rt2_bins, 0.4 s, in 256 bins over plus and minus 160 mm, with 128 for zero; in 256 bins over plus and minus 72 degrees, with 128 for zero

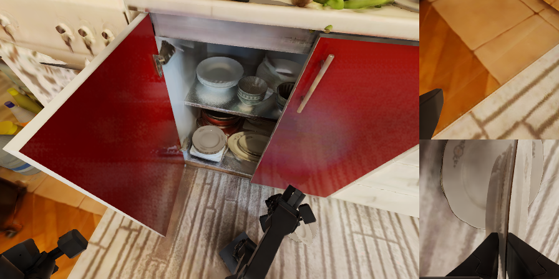R -10 -444 113, -25 -46 -85, -37 -77 52, 3. L 353 232 284, 76 2 -65, 3 -100 0, 86. Camera 61 -107 856, 48 -34 -81, -58 -82 0

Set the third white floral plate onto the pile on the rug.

0 126 117 115 121 131 135 255 128 128 128 128 128 128 0
